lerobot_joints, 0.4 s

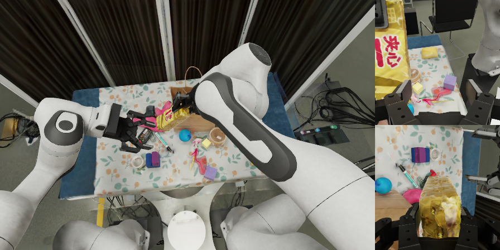R joints 26 -32 -11 -141 31 120 140, 390 -42 399, 5 57 -82, 3 82 57, 43. L joints -24 -34 26 -152 -46 106 71, 326 75 356, -15 -84 -53, -98 18 0, 70. Camera 61 -36 1045, 39 -3 -92, -11 -99 -2
{"right_j1.pos": 26.0, "right_j2.pos": -31.9, "right_j3.pos": -10.5, "right_j4.pos": -141.2, "right_j5.pos": 31.0, "right_j6.pos": 119.8, "right_j7.pos": 140.3, "right_grip.pos": 50, "left_j1.pos": -24.3, "left_j2.pos": -33.5, "left_j3.pos": 25.6, "left_j4.pos": -151.8, "left_j5.pos": -46.0, "left_j6.pos": 105.6, "left_j7.pos": 70.9, "left_grip.pos": 82}

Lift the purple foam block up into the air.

{"right_j1.pos": 22.7, "right_j2.pos": -6.9, "right_j3.pos": -4.7, "right_j4.pos": -106.6, "right_j5.pos": 2.0, "right_j6.pos": 99.1, "right_j7.pos": 149.5, "right_grip.pos": 50, "left_j1.pos": -28.2, "left_j2.pos": -34.1, "left_j3.pos": 9.4, "left_j4.pos": -160.8, "left_j5.pos": -44.0, "left_j6.pos": 121.8, "left_j7.pos": 68.0, "left_grip.pos": 82}
